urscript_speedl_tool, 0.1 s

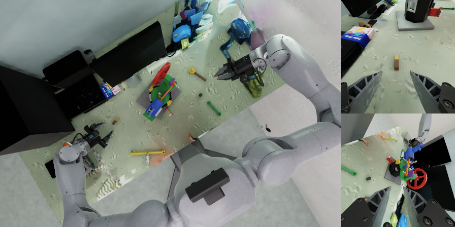R 205 904 197, -78 57 -25, -63 -71 33, 24. L -325 1117 -26, 48 71 52, 73 1 -68, 56. Camera 1154, 0 100 4, 100 0 0

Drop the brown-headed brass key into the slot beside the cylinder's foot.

speedl(in_tool([0.000, 0.000, 0.000, 0.00, 0.00, 0.00]), a=5) # right
rq_move(180) # right
speedl(in_tool([0.009, 0.001, 0.078, -0.06, 0.00, -0.03]), a=5) # left
rq_move(167) # left
